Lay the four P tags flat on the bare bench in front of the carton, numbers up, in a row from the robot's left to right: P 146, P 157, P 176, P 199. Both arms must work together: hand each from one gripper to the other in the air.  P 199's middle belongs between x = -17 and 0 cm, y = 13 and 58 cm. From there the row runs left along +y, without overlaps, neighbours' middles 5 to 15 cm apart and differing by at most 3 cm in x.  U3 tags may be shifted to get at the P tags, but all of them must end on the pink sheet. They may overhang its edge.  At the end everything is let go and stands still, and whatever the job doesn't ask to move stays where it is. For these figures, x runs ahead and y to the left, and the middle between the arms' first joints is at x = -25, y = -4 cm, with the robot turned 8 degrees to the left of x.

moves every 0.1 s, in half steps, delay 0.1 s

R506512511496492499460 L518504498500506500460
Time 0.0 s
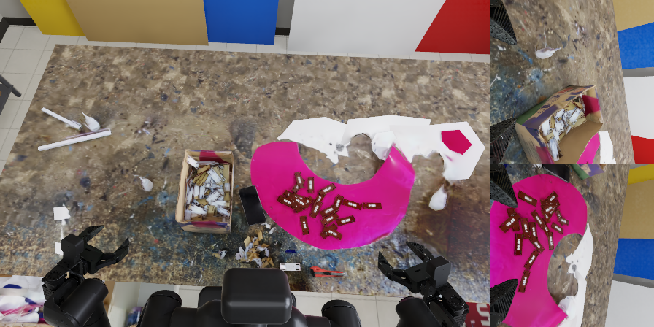C566 R615755299475557578595498531095e597768204 L395757312534558574591500459095e403769214

R511526521489484495460 L536506497498514500460
R523558545476466489460 L580514491496530501460
R533582566468452484468e605412518 L613522488496542503472e498486474
R542600581463442479485e623386541 L635528485497550505489e494482471
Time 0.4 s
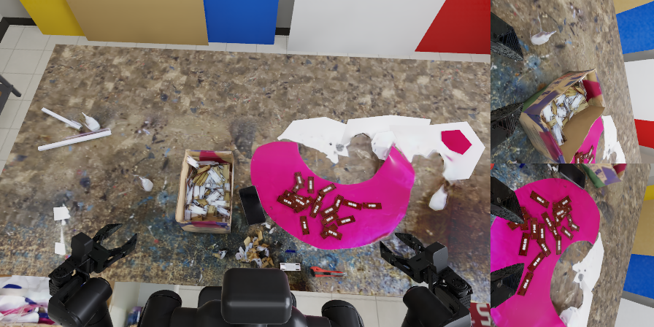C566 R618760303468564570590497543059e603764206 L403758311541559570586500449060e403769214

R550608580460438471493 L637530481493552505500
R550610582463438467500 L645528480493556505500
R553606588468438462500 L647528481497556505500
R525582577480450471500 L647528481497556505500e452472535
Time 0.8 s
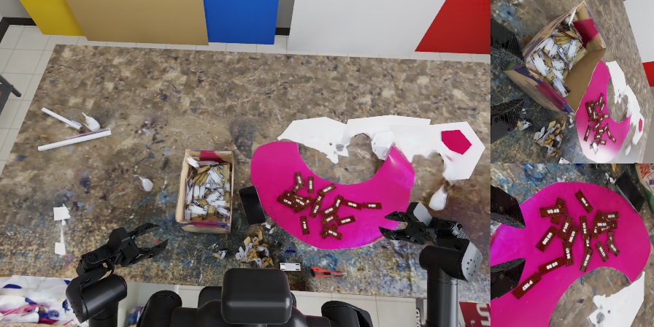C566 R626782320459584535562498578045e625742219 L431764308562562548562500421050e401766212

R541554551486466474500e526412597 L589518488499534504500e459474524
R542520524493482481500 L527508492499512504500
R547538550492470473500 L559514492498524502500
R541570577491452465500 L619522485499546504500
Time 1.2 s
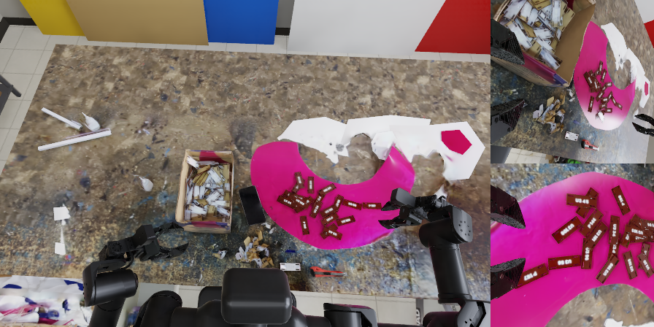C566 R634796330470594513537499593044e631727241 L451768306571564530539500408050e394762218

R531592605491440463500e429578670 L647526479499556506500
R516564601496448470500e436542646 L639524481499554506500
R505536578497464478500e450510608 L629522482499552506500
R498506545501486492500 L589514490501538504500
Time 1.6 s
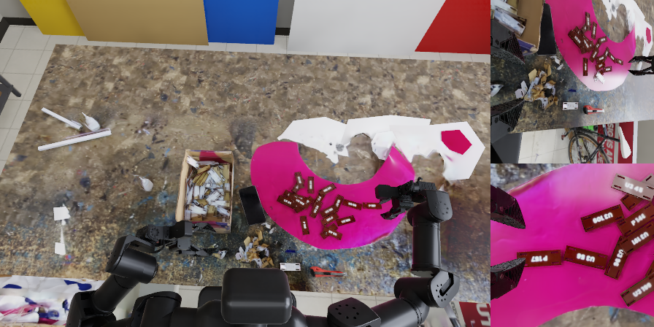C566 R641812342489599500505501600044e622738261 L478773302574567503504500400050e386758239

R500496516 L558508496503524504500
R501498504 L526502500502510502500e500486540
L508500501e494488517
hold
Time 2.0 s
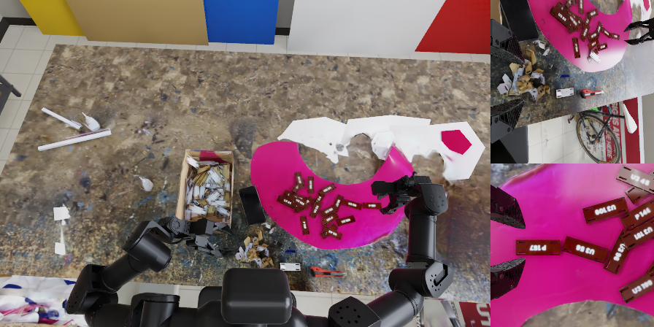C566 R641812346491600500502501600044e620737266 L489774301573568492490500401050e386755255

hold
hold
R497514505
R495528507
R491542507
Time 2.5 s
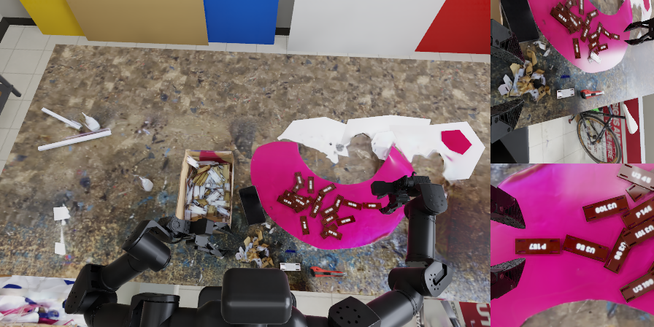C566 R641813347491600500502500600044e619737267 L488774301573568493490500401050e385754255

R491550509
R493538505
R494522501
R500508500500500500470
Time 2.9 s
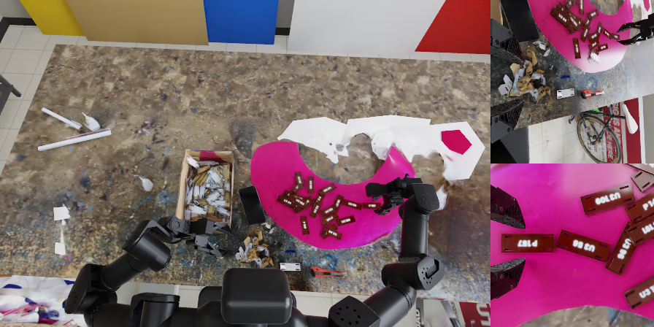C566 R639822348491600500502500600044e616740271 L488774301573568493490500401050e385754255

R500504500500500500470
R500502498500500500476
R499504496500500500488
R500502498500502500488
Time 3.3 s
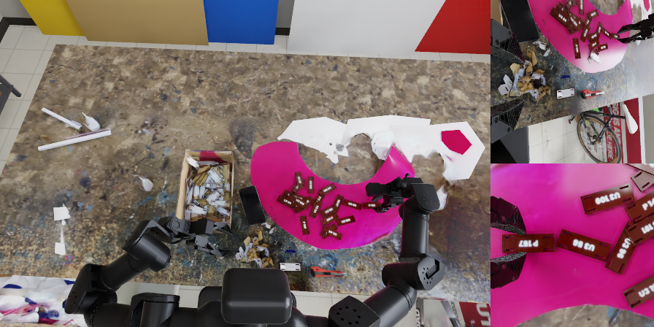C566 R640821348491600500502500600027e616740270 L488774301573568493490500401050e385754255

R500502498500500500488
R499488496
R499472496
R504460499
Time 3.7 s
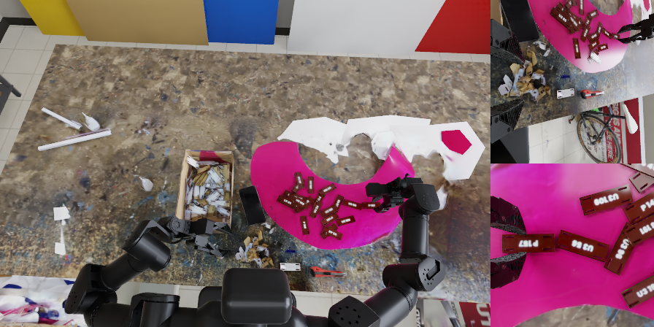C566 R639820348491600500501500600027e617739270 L488774301573568493490500401050e385754255

R504458499
R502472502
R502488502
hold
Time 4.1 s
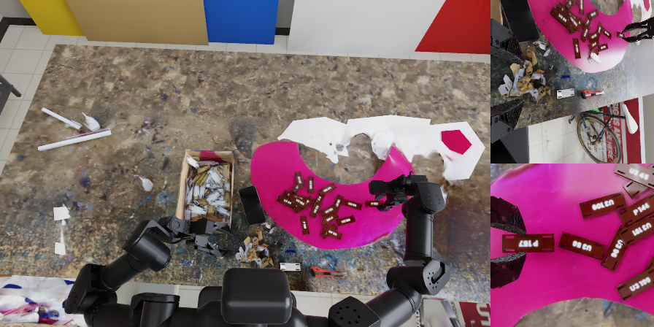C566 R639814348491600500501500600027e619738268 L488774301573568493490500401050e386754255

hold
R485490496500502502490 L518504510
R468482490499502506490 L533510520500498502500
R430466479500498512490 L575518542501494504500
R401454469500498516490 L608526562501492506500
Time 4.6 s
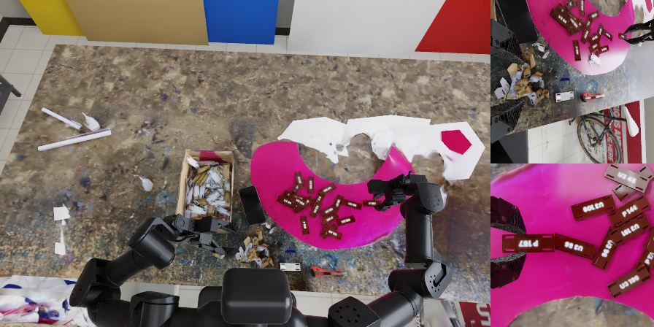C566 R634810347487599500503500600027e620738264 L493777304572569494492500400050e390756262

R379454460500498516490 L624526565501496506500
R371462456498498514490 L624526563501496508500
R362470453497496510490e522484457 L593518546501496506500
R360474455499496508490e516484468 L562510528
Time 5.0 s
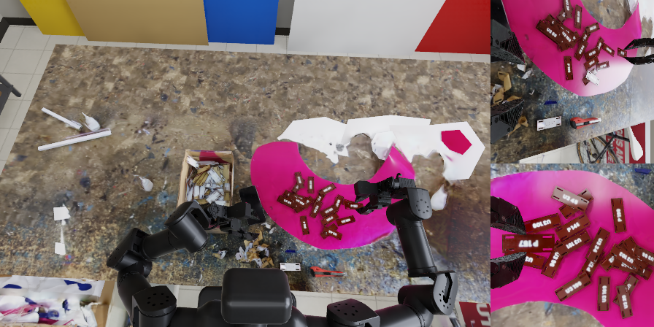C566 R609801341475597501503500600027e625738254 L515783317569573498498499400050e409761283

R362480453499496506490 L527504516
R356482455499498508490 L509500505
R353482458501498508490 L502498500
R351482458501496508490
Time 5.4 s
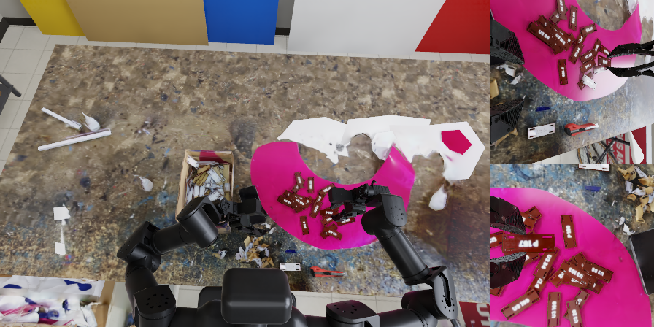C566 R581796332471596501504501600027e625738252 L520784320568573498498500400050e415761287

R349482457501496508490
R347478459501496508490
R353476462501496508490 Le495490507
R362476465501496508490e457514569 Le493488507
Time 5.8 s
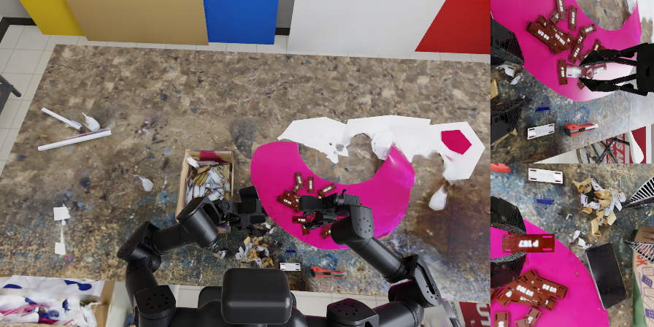C566 R556794325467594501504501600027e620744257 L521784320568573499498500400050e415761287

R400482476501496508490e471500555 L497500505
R436484487503494504490
R471490496
R488496498
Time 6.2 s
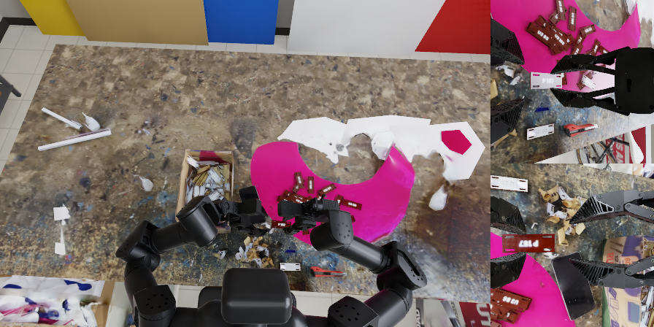C566 R535791320463593500502501600027e614746268 L521783320568573499498500400050e414760288

hold
hold
hold
hold
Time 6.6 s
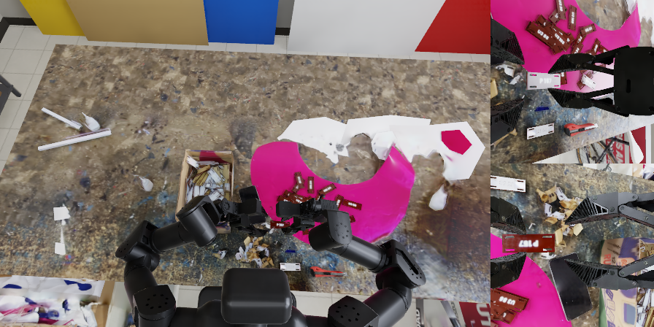C566 R535790320463593500502500600027e613746269 L521783320568573499498500400050e414760288

L516510502
L533520502
L540524498
L540524498
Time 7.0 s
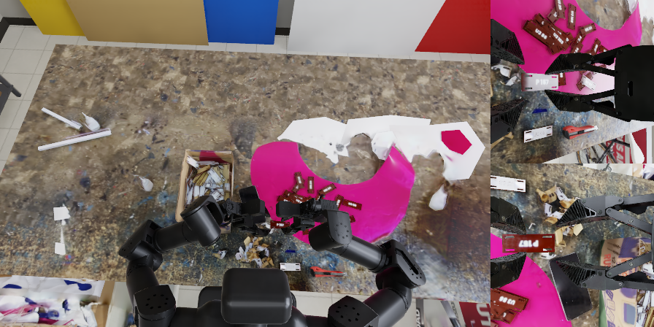C566 R535790320463593500502500600027e613746269 L524786320568573499498500400050e417760289

L526514498500500500464
L510504497500500500464
L502498500500500500471
L502498500500500500487
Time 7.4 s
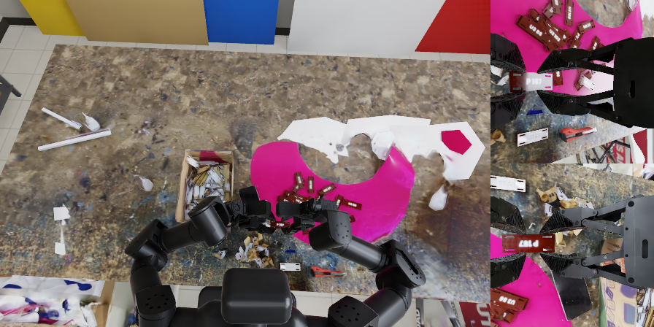C566 R535790320463593500502500600027e613746269 L528789320568573499498500400028e420762289

L502498500500500500487
L502498500500500500487
hold
hold
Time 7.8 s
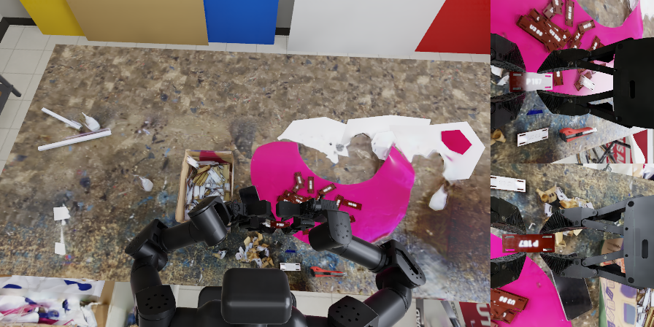C566 R535790320463593500502500600027e613746269 L528789320568573499498500400028e420762289

hold
hold
R500500500500500500518
R500500500500500500518
R500500500500500500514
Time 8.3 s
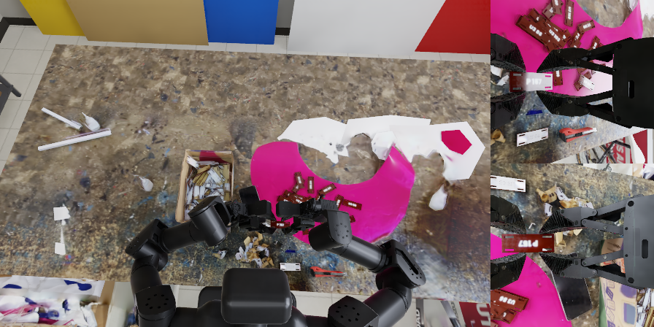C566 R535790320463593500502500600034e613746269 L529789320568573499498500400028e420762289

R500500500500500500506
hold
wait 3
R516496500 L482502499
R532490500 L465502495
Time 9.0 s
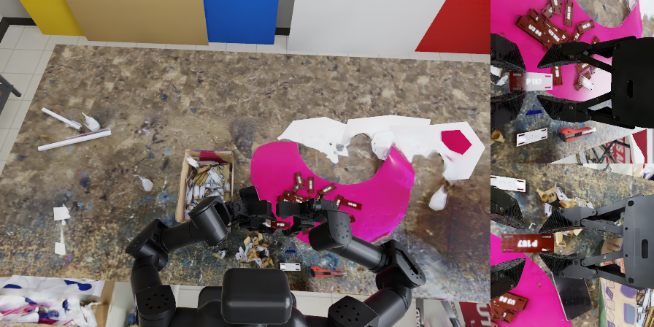C566 R535790320463593500501500600043e614746268 L528788320568573499498500400028e419762288

R553496505502484498500 L438504458500504498490
R562504508501468494500 L420506422499506496490
R563524515501450490500e531458488 L412512391497508494490
R551536521502432488500e514464510 L414512375497510494490
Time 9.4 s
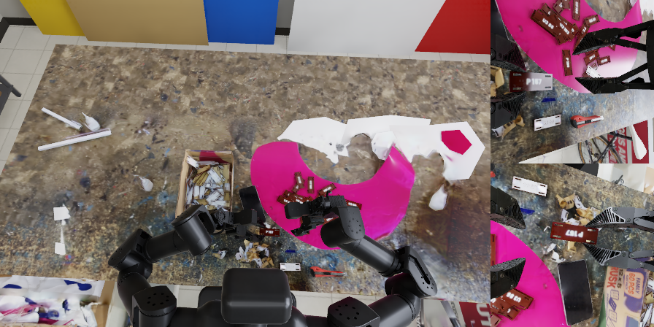C566 R543790320465593494481500598043e618743264 L516788311570572497495501400028e405761278

R548540528504426487500 L400518381497504494490
R544540528507424489500 L388522394497498494490
R540540529509424491500 L366532426495488495490
R538540527509424491500 L348536440495480495490e442378248
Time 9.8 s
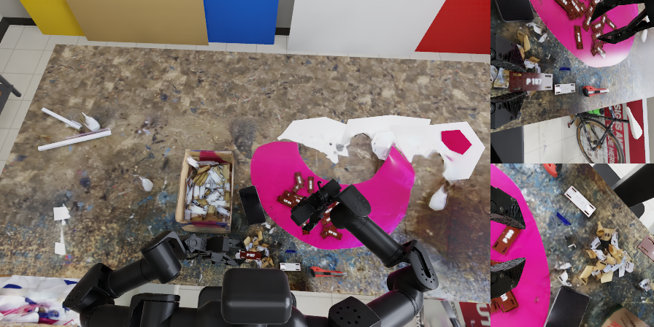C566 R552798323480596482431499573043e618739268 L498790292574567497494502400028e384753249

R534538528509422493500e471488553 L319540459495474493490e501406215
R534538530509422495500e467482555 L281550468495466495490e543416201
R537534531511428494500 L242566476496458499490e569420216
R530532528512432496500 L214578477493452505490e584426260
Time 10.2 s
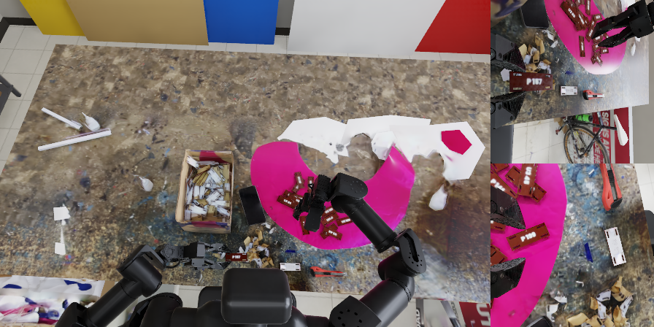C566 R559806328495598482403500522043e612738277 L483790291581559505504503400028e382745220

R519522518508452499500 L222578476491452505490e581444329
R512514512504472499500e487478524 L285558490492456501490
R505506507502488500500e498470516 L346536509501466494490
R509498509 L348538513501468494490
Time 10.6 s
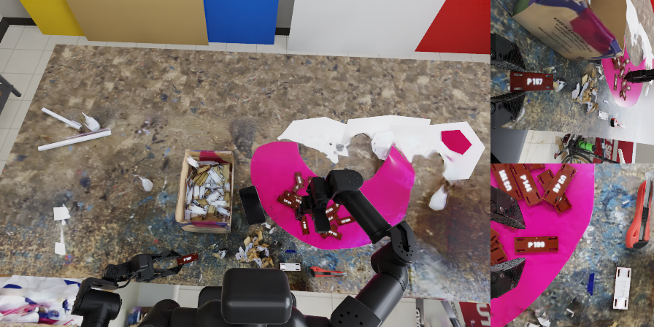C566 R562811330500599486400499491043e608737283 L437802289577558526532500405028e394739191

R507496507 L364548513501472496490
R505500503 L383558514501478496490e509550523
Re505478505 L431554510501488496490e508548525
Re507474505 L469546510502494498490
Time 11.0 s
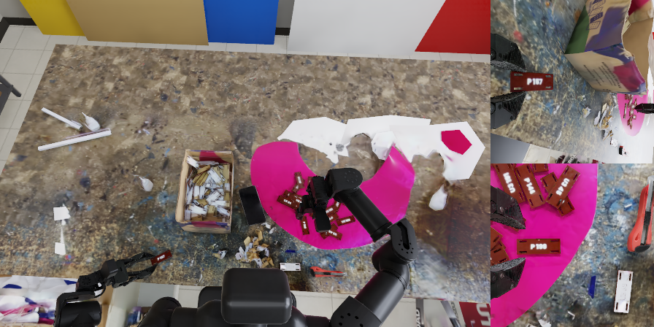C566 R562811331501599486400499490043e608735284 L412812291573556539547500412028e396745192

R507496505 L492524503
L498508500
hold
hold
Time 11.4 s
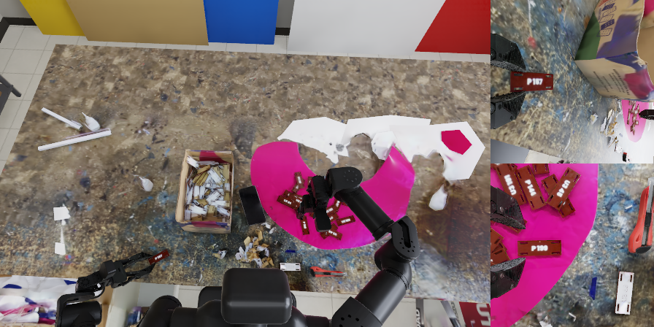C566 R563811331502599486400500491043e608732284 L409816292573555540549500413028e397749195

hold
hold
hold
hold
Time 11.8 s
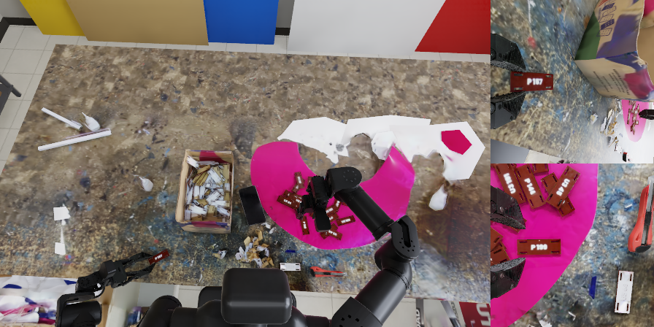C566 R563811331501599486400500491043e608732285 L409816292573555540548500412028e397749195

hold
R497514496 L500504500
R495528493 L500510500
R490544489498498500500 L502514500
R488552488 L502516500
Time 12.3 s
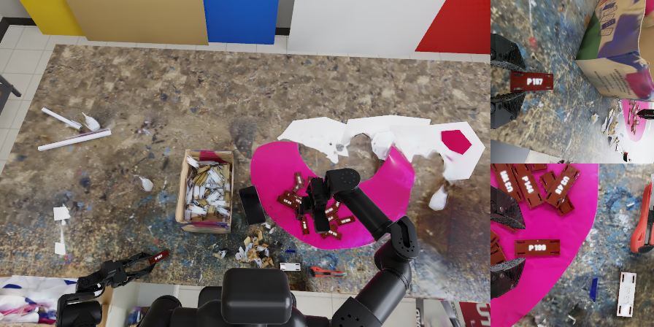C566 R563814331502599487400501491043e608733284 L409817292573555540548500412028e397749195

R491540491 L500516502
R495524495 L498514502
R498510500500498502471 L500506502500498500514
R500504498500498502470 L500502500500498500512
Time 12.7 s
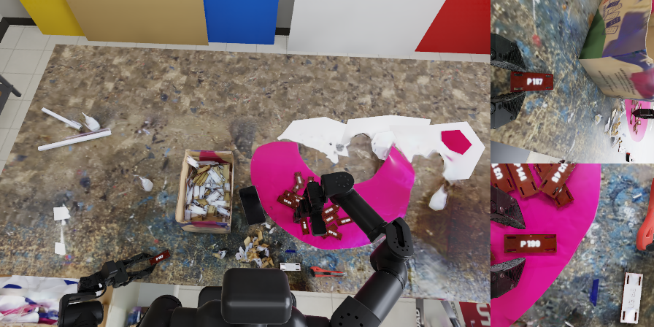C566 R562821330502599486401501490043e606736284 L409820292573555540548500412028e397751196

R500502498500500500477 L500500500500500500510
R500500498500500500488
R500500498498500500488
R500500498498500500488
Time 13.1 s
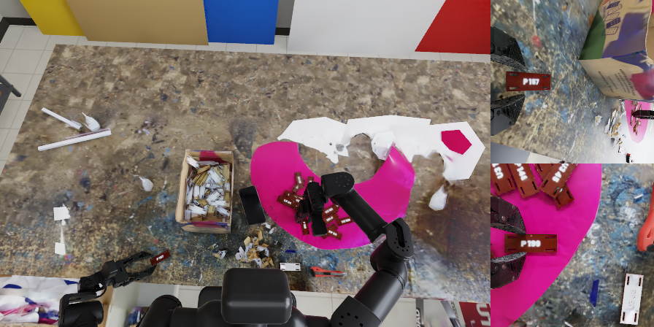C566 R562821330501599487401500489027e606736284 L409820292573555540548500412038e397751196

hold
R500486500 L498480498
R500470500 L495460497
R500460502 L493448495
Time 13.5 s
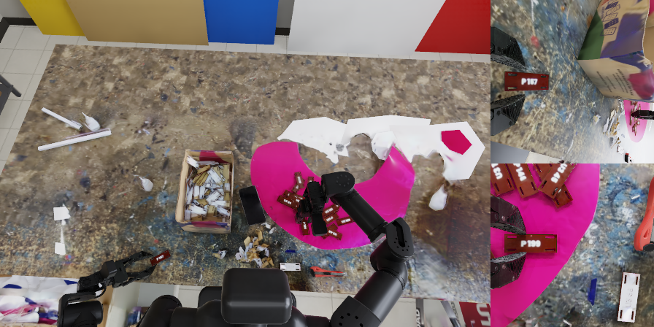C566 R561819329501599486401500489027e607736284 L409817292573555540548500412039e397750196

R502458502 L493448493
R502474502 L495470495
R502492502 L497492496
hold
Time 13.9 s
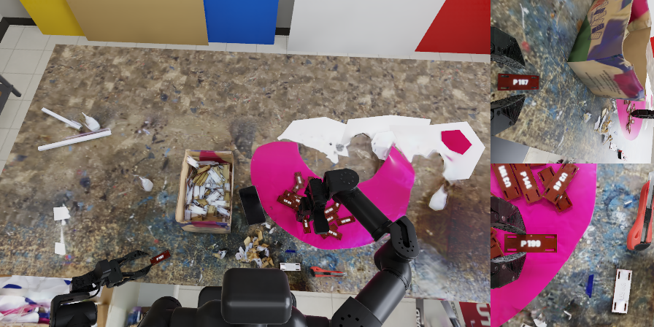C566 R561813330501599486401500489027e608733284 L408809292573555540548500412039e396746193

hold
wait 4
R498494498498506500490 L516496498500502502511
R495488497496510499490 L532492498498506502511
R487474496492522499490 L570484494499514504509
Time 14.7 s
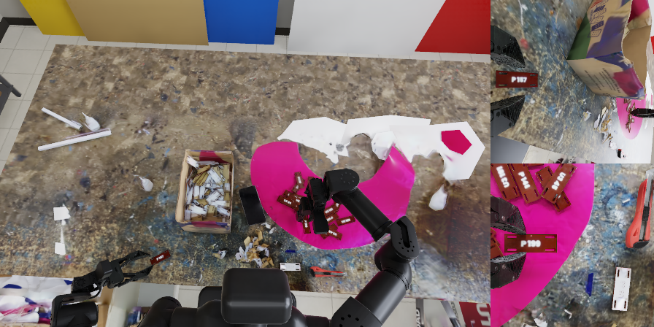C566 R561812329501599485400500492027e609732284 L410809291573555539547500412043e396745192

R481462495488532500490 L600480492499520506500
R477456491486544502490e518470496 L628472488499526506500
R472458490486554502490e524468486 L637470487497528506500
R474460489488558502490 L643468486499530506500e491498509
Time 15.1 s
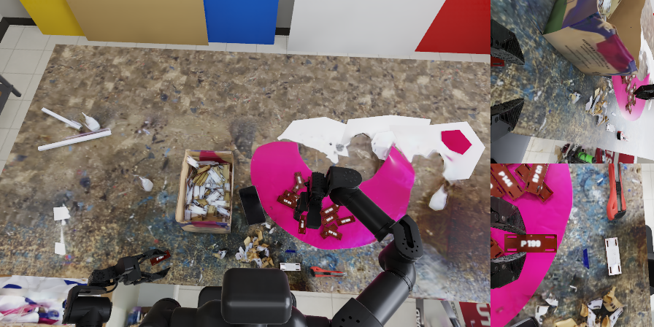C566 R557806327496597477401500514027e610730284 L427806290575559530537500407049e396742190

R470464488490558503490 L643468486499530506500e485508520
R468470486493558505490 L642466490501528504500
R468474486495558507490 L642464490503530506500
R468478484495560507490 L642466490501530506500
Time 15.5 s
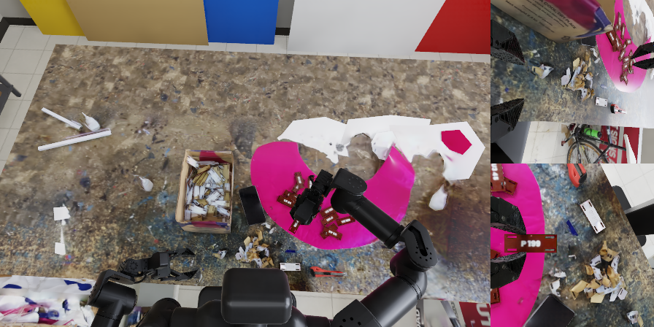C566 R550799325481595474420501560027e617726278 L458800287577563512517499401049e391742197

R468478484495558505490 L642464490503530506500
R468478484497558506490 L642462504503528506500
R466478485499558506490 L640462519503526508500
R469480484499558506490 L629462553507520509500
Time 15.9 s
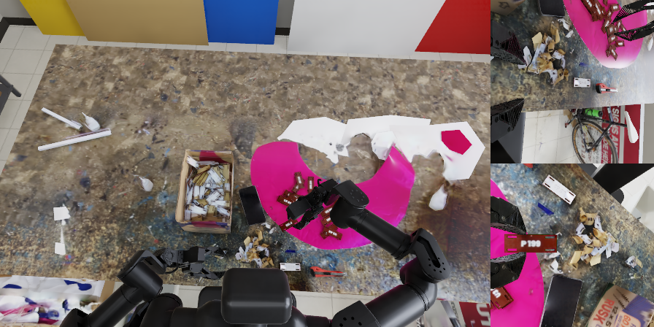C566 R543795323467593483454500589027e621724271 L485794285575566498500497400049e382748223

R466480485499556506490 L634460576508516511500e599600761
R472482488499550506490e503518490 L637456610508510513500e637586770
R474484487501540506490e497526494 L642452636508506515500e660554775
R478492489499526504490 L632450649508504515500e659516754
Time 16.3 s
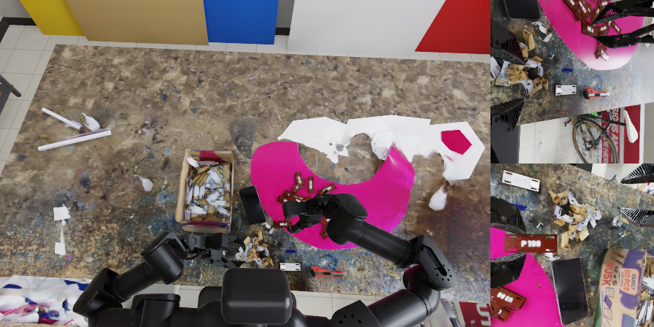C566 R538791321460591497492500600027e623725268 L501791296573568495497496400049e392760254

R485494492498514502490 L620450651510500515500e646480718
R490494501500506502490 L587458617510500511500e604466649
R494496501 L546470570509500505500
L512492529
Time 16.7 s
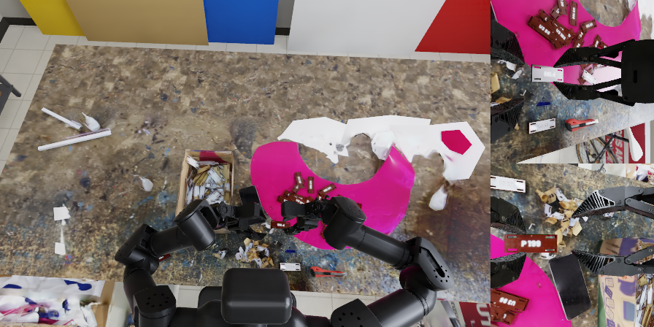C566 R536790319458591500502501600027e622727268 L520784318569573498498499400049e413761286

L503498510
L499500504
L499500504
L499500504
L499500504
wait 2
L514510502
L531520502
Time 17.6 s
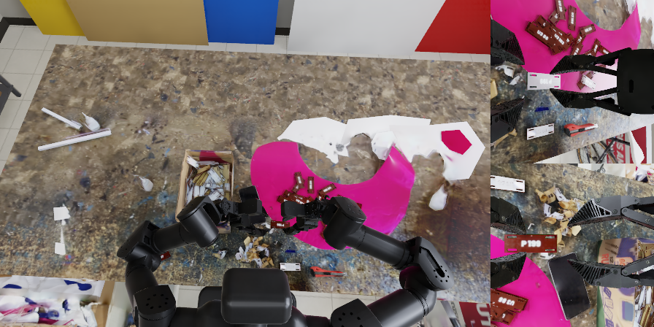C566 R536790320458591500502501600027e622727268 L521784320568573499498500400049e416760288

L542524496
L542524496
L526514496498500500464
L510504497498500500464
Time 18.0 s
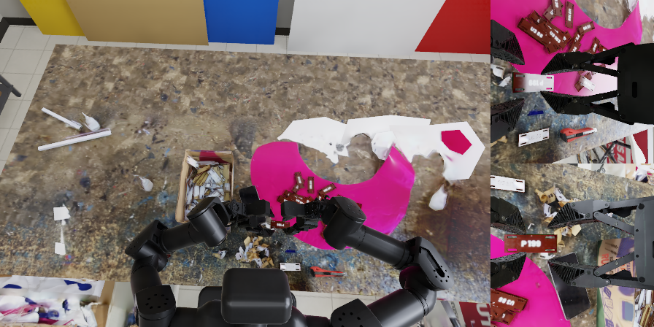C566 R536790320458591500502501600027e622727268 L528788320568573499498500400046e420762289

L502498500500500500472
L502498500500500500487
L502498500500500500487
L502498500500500498487
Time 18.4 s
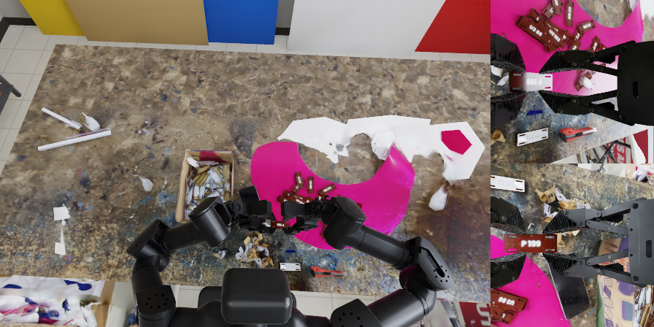C566 R536790320458591500502501600027e622727268 L528788320568574499498500400028e421762289

hold
hold
hold
hold
